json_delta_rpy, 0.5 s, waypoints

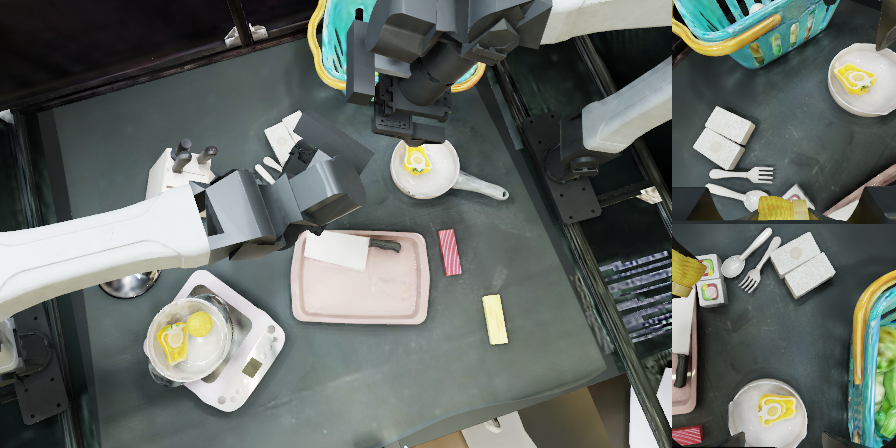R 115 -210 143, 11 29 -95, 94 -35 0, 67. L 69 -29 105, 46 -43 -77, -79 -60 -14, 36. Camera -116 -4 723, 21 -8 -97, -34 -94 0

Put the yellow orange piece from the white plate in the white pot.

{"right": {"position": {"x": -24.5, "y": -34.9, "z": -70.6}, "rotation": {"roll": 0.0, "pitch": 0.2, "yaw": -1.3}}, "left": {"position": {"x": -43.5, "y": 62.8, "z": 13.2}, "rotation": {"roll": 4.2, "pitch": 1.7, "yaw": -29.9}, "grip": 0.34}}
